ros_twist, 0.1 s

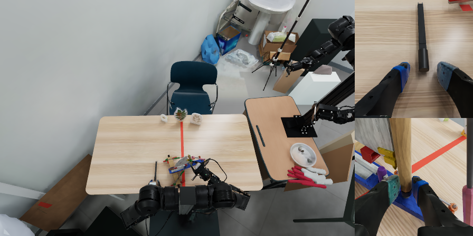R 259 -72 89, 71 63 -31, 70 -70 16, 13. L 163 180 13, 90 -3 -43, -3 -100 0, 35. Camera -97 46 1329, 49 -3 -87, -4 -100 1

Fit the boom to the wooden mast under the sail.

right_twist: {linear: {x: 0.000, y: 0.000, z: 0.000}, angular: {x: 0.00, y: 0.00, z: 0.00}}
right_gripper: {position: 0.000}
left_twist: {linear: {x: 0.024, y: 0.004, z: -0.004}, angular: {x: 0.00, y: 0.00, z: 0.00}}
left_gripper: {position: 0.035}
